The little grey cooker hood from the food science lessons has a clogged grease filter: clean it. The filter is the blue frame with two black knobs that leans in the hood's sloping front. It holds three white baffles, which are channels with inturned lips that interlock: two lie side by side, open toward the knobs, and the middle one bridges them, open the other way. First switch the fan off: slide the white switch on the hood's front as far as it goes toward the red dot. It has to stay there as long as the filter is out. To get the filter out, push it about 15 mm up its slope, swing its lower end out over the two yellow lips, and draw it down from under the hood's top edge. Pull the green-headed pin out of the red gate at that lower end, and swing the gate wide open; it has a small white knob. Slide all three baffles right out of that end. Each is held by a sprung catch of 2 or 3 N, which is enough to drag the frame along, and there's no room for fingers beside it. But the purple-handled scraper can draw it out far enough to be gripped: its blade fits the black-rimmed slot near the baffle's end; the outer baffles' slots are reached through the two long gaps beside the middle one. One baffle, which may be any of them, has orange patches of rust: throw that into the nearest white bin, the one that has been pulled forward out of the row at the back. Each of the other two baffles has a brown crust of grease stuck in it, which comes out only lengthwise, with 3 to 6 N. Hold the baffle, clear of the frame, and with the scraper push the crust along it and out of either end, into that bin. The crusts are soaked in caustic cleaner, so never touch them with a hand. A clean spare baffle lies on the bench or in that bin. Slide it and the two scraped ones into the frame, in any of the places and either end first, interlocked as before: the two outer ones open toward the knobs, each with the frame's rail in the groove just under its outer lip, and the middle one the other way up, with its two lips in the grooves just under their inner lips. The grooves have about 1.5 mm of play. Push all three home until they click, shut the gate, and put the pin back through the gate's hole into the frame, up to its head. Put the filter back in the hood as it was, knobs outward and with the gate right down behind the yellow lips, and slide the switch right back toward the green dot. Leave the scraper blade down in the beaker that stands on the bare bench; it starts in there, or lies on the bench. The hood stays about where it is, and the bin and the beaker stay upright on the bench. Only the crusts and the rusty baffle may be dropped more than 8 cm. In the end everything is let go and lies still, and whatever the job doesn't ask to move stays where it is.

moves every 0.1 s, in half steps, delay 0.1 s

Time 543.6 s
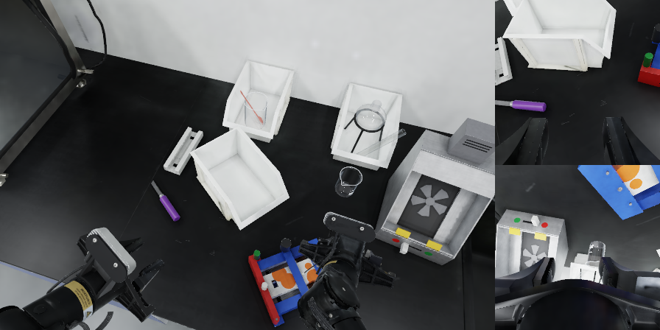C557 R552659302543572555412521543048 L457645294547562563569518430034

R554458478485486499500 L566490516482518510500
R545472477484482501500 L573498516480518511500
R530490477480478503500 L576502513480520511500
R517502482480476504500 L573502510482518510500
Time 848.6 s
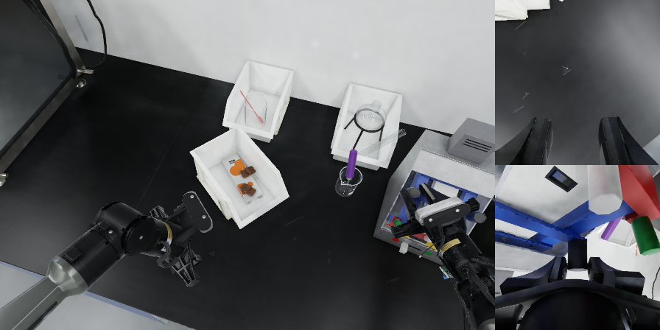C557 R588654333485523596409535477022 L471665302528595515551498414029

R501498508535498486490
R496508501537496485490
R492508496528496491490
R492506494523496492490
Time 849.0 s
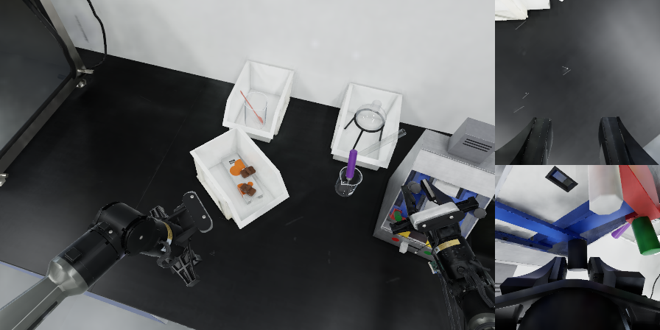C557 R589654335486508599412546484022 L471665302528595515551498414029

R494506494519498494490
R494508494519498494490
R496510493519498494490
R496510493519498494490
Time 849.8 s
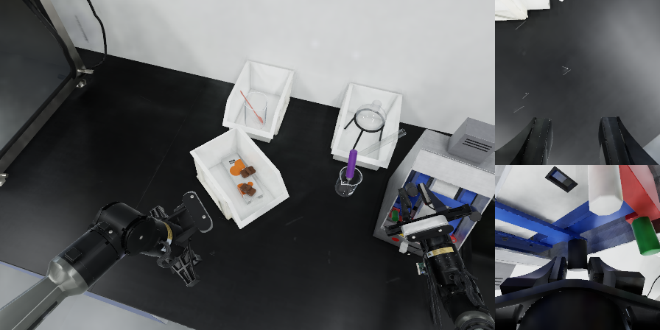C557 R590657336488496599415553492022 L471665302528595515551498414029

R493500492506496498490
R491500492506496498490
R492500494506496498490
R494500496
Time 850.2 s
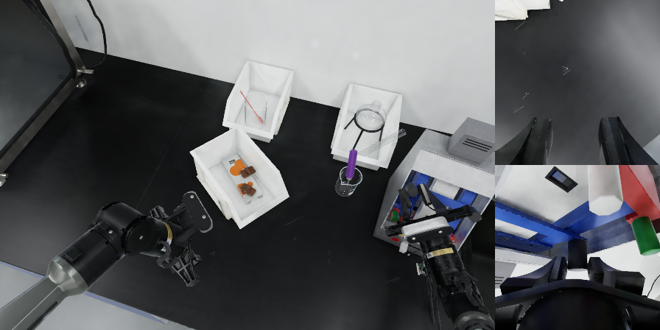C557 R589657335487494599416553492022 L471665302528595515551498414029

R494500496
R495498497
R497498499
hold
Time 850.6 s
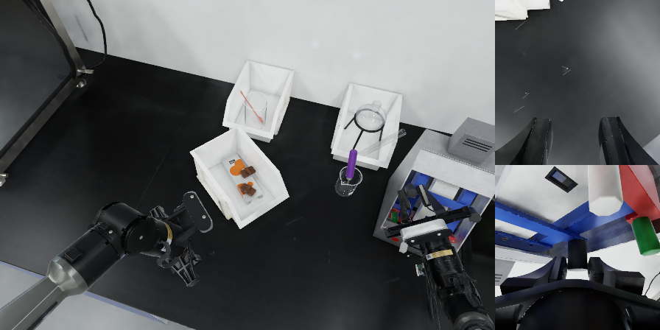C557 R589658335487494599416554492022 L471665302528595515551498414029

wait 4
R497506497499500503490
R494514494497500503490
R495518491
R496514493
R496510495498502501490
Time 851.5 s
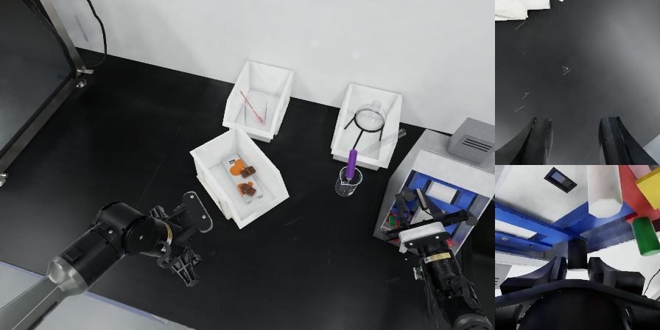C557 R588660333486495599415552491022 L471665302528595515551498414029

R496512495
R496514493
R496512493
R499508496
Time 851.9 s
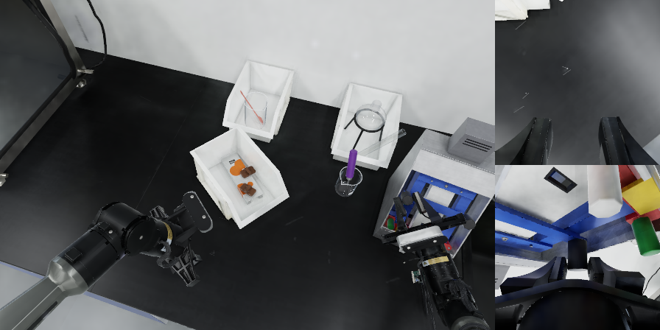C557 R587662332486495599415553491022 L471665302528595515551498414029

R499504498
hold
hold
hold
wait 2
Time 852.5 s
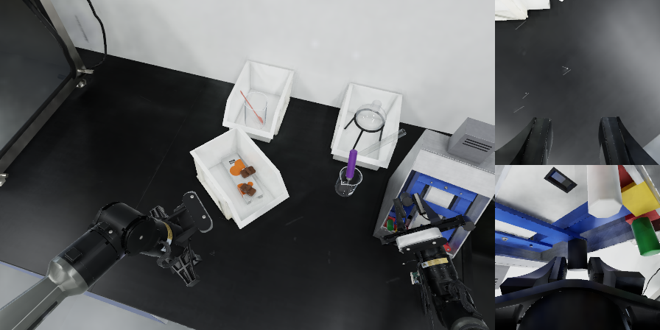C557 R588662332487495599415553491022 L471665302528595515551498414029

hold
hold
hold
R500504500496500501517
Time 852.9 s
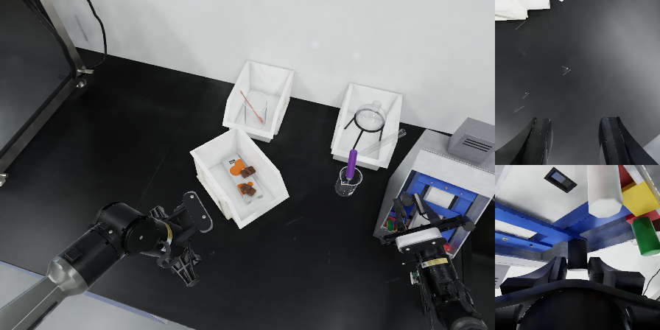C557 R587662332487495599415553492022 L471665302528595515551498414029

R500504500496500501517
R501504502496500501514
R501516502
R501520502494500502500
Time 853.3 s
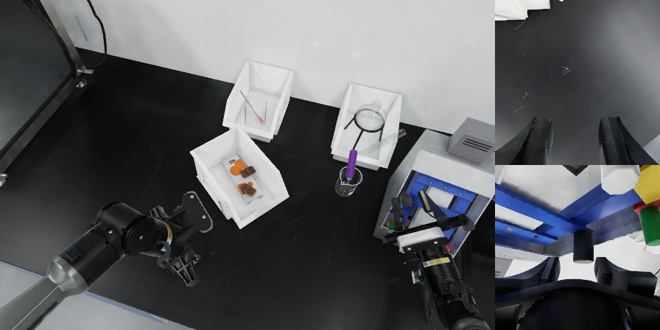C557 R587660332487493599416553492037 L471665302528595515551498414029

R501520502
R501520502
R506520473494502502500
R510518442494504502500
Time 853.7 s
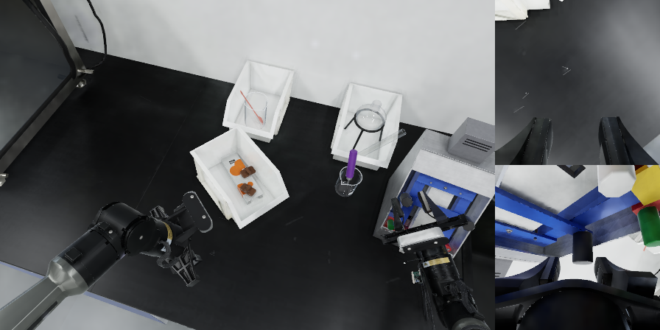C557 R587661331487495599415552492037 L471665302528595515551498414029

R510510435
R510486448501516504500
R506476462503526509500
R505480471498534513500
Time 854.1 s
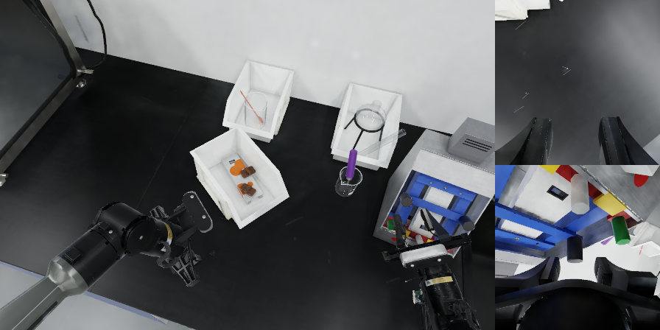C557 R589664323493499600413548494037 L471665302528595515551498414029

R499490477495536516500
R496506474489536516500
R494514470485536518500
R494524462481534519500
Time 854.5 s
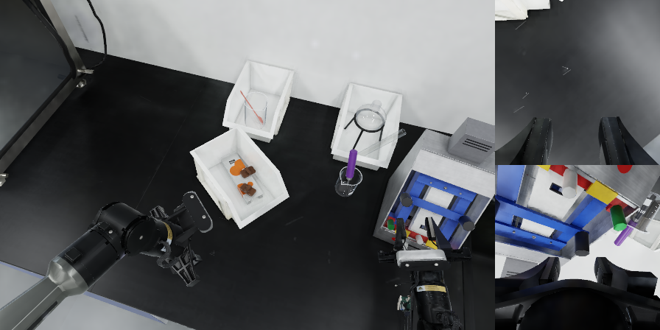C557 R588663318515504599408538513037 L471665302528595515551498414029

R492530456479532520500
R491538453477530520500
R491542453477528520500
R491548454475524521500
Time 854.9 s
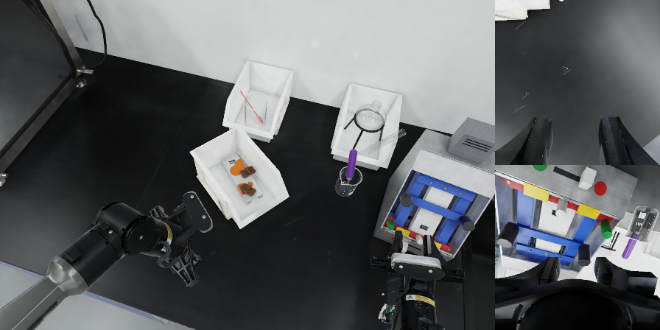C557 R588667311531517593408528526037 L471665302528595515551498414029

R491552454473520521500
R492554463474518523500
R492554471474514523500
R492542484480508515500
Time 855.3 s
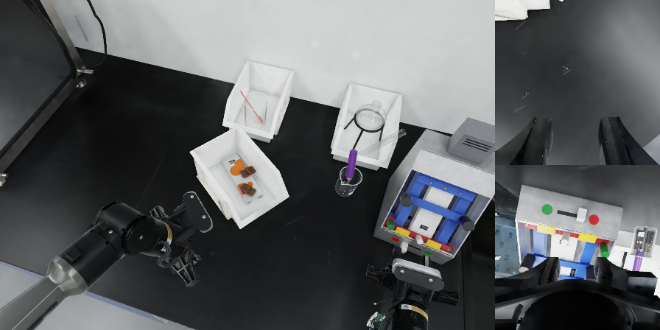C557 R588674303541534585409516538037 L471665302528595515551498414029

R496538495482504515500
R499532504484500514500
R501528510485500513500
R499522511488498508500
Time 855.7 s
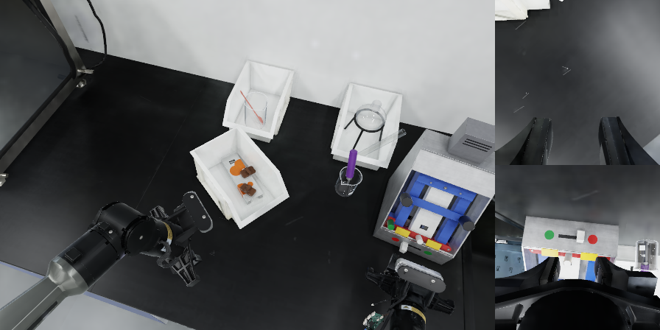C557 R588680301542546579410508543037 L471665302528595515551498414029

R504522511488498508500
R504526511488498508500
R504528513487496511500
R504532513487496511500
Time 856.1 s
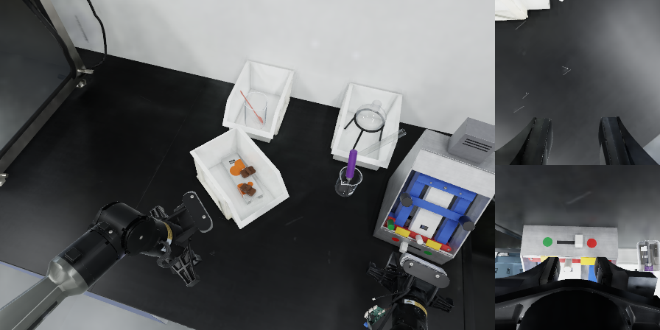C557 R588681302540551576411501546037 L471665302528595515551498414029

R504530511488496508500
R501524508489494504500
R498520507491494499500
R497516505492492496500
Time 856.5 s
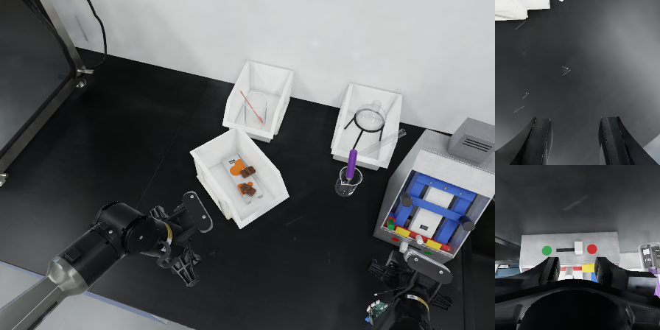C557 R589683303537556574412496548037 L471665302528595515551498414029

R497516505492492494500
R497514505494490494500
R497514505494490494500
R497512503494492496500
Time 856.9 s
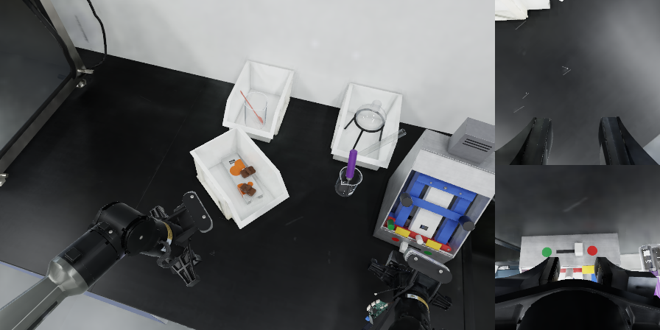C557 R589684303537557574412497547037 L471665302528595515551498414029

R499508503497496497500
hold
hold
hold
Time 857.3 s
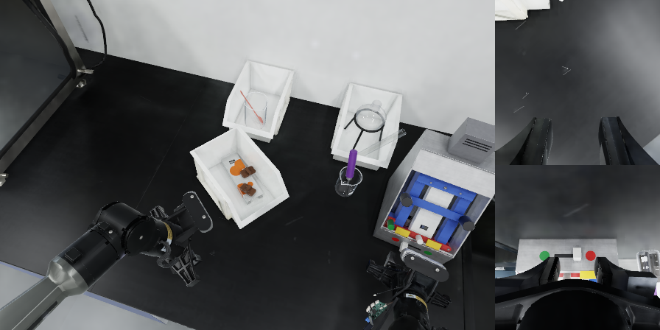C557 R589685303536558573411499545037 L471665302528595515551498414029

hold
R511514522
R522528541
R528536552
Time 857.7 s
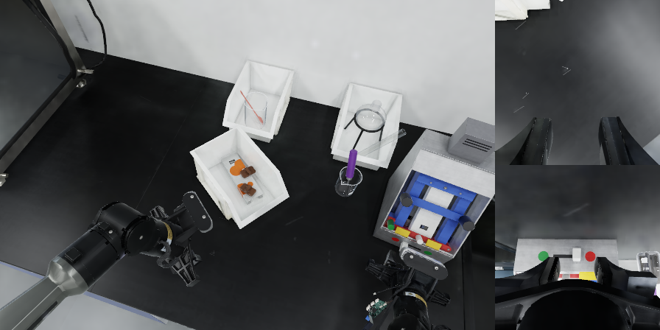C557 R590688306536558573410500544037 L471665302528595515551498414029

R527534550
R532520525
R536504501
R540494487
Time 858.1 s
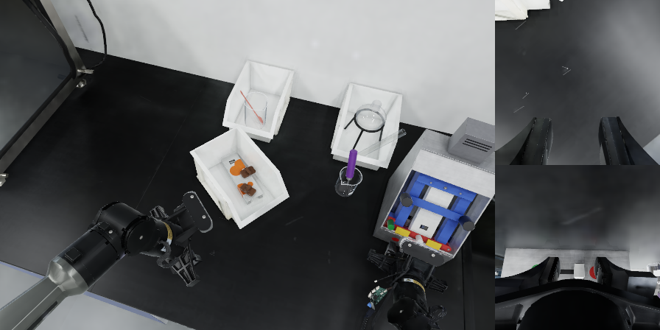C557 R595693312536558573410501544037 L471665302528595515551498414029

R535492484
R528494484
R523492486
R520492485
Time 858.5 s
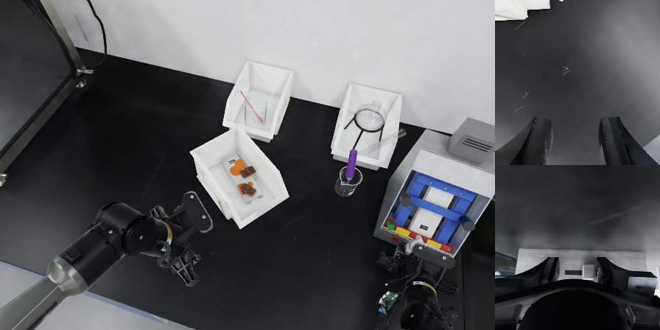C557 R599693311535558573410501543037 L471665302528595515551498414029

R520492485
R522492484
R523492482
R523492482
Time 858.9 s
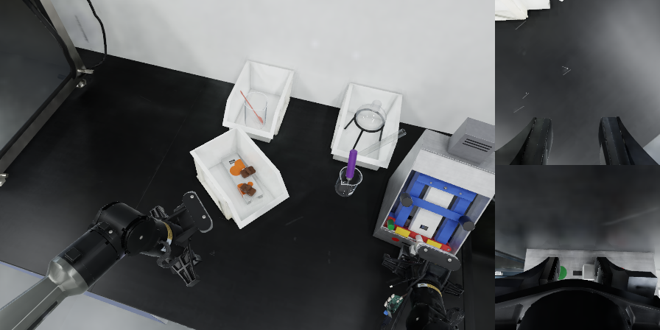C557 R601693310535558573409501542037 L471665302528595515551498414029

R520492483
R515490487
R509490489
R505490490
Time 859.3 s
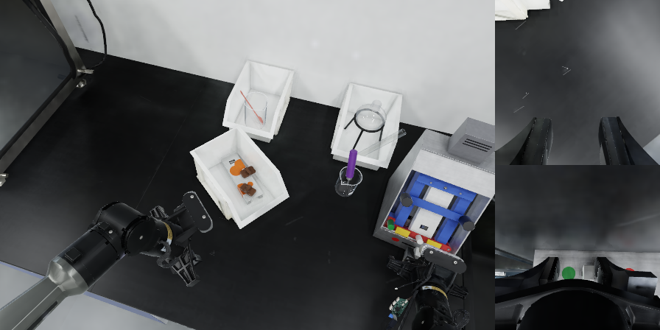C557 R603693309535558573410501543037 L471665302528595515551498414029

R505490490
R505490490
R506490494
R505492496
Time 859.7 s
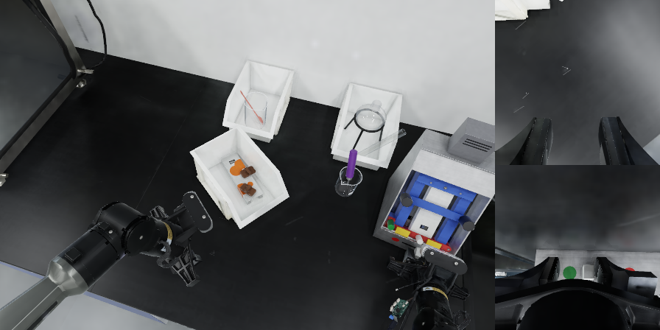C557 R603693308535558573410501543038 L471665302528595515551498414029

R506494498
R506494498
R506496498
R504496499
R504496501
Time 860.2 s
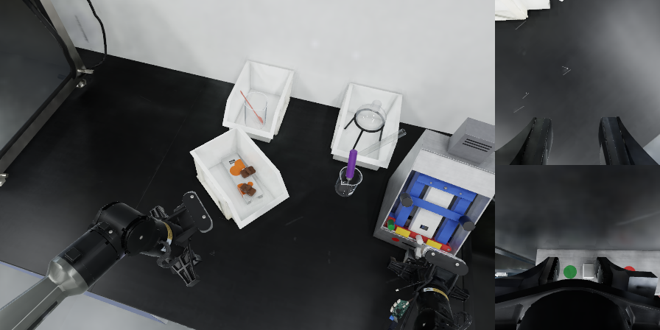C557 R603693307535558573410500543038 L471665302528595515551498414029

R504496501
R504496501
R504498501
R504496501
R504498501
R504498501
R504498501
R503498501
R503498501
R485486488
R469474477
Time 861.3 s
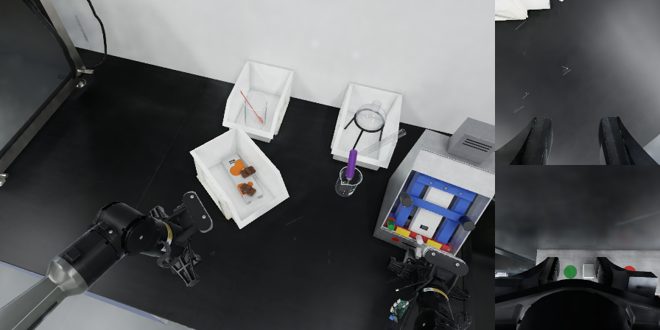C557 R603693307536558573410500544038 L471665302528595515551498414029

R459460453
R452456438
R451464434496492499500
R449480441493490498500
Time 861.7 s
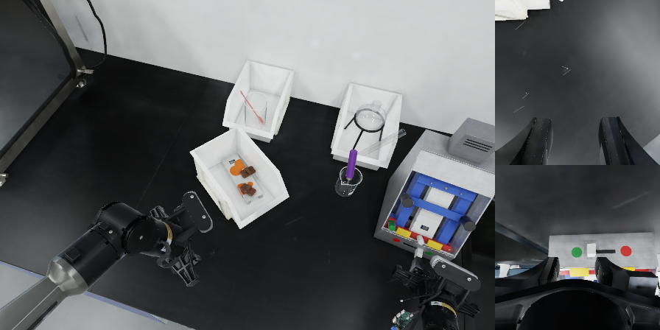C557 R601682297539555574413497549038 L471665302528595515551498414029

R450494451491488499500
R458510468489488499500
R458516476488488502500
R461518479488488502500
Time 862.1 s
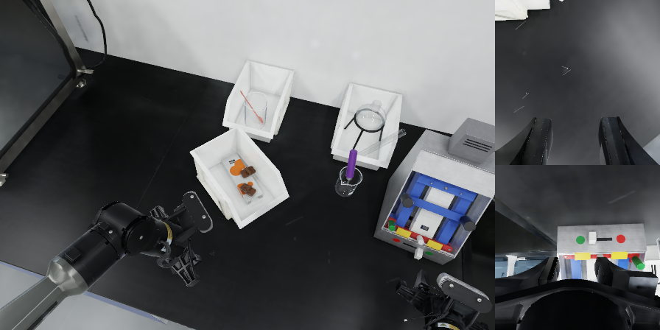C557 R599677290540553575413498549038 L471665302528595515551498414029

R461520477488488502500
R462524481486488503500
R463526485486488503500
R464526487486488503500
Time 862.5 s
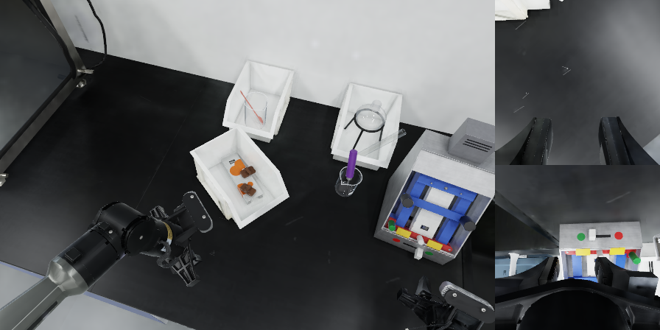C557 R597674286540553575412497548038 L471665302528595515551498414029

R466528486486490503500
R466528486486490503500
R467530490486490503500
R467534496486488503500
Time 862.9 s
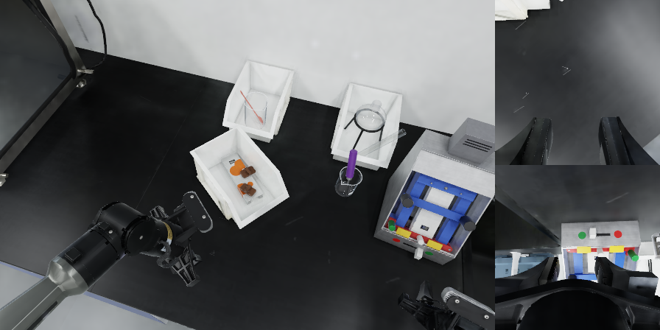C557 R597673284540553575413497549038 L471665302528595515551498414029

R468536500486488503500
R469538502486488503500
R469536502486488503500
R470536504486488503500
